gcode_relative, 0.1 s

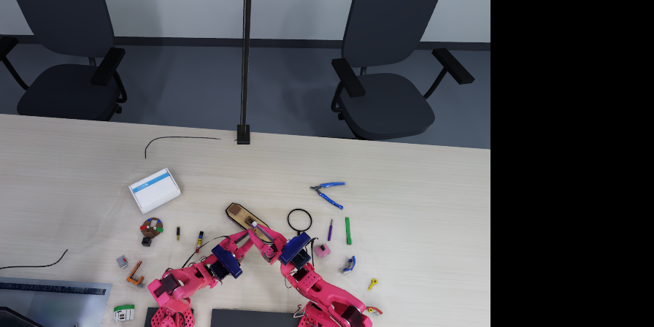R 179 -7 167, 72 70 0, 70 -72 -1, 18. L 179 -8 126, 70 -72 -1, 72 70 -1, 9. Camera -105 24 878, 57 0 -82, 4 -100 3

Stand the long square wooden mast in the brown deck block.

T1 G91 G1 X-3.7 Y-3.9 Z1.2 A0.7 B-0.9 C-0.1 S18.1
T2 G91 G1 X2.0 Y0.8 Z0.3 A-0.2 B-0.2 C-0.1 S0.0
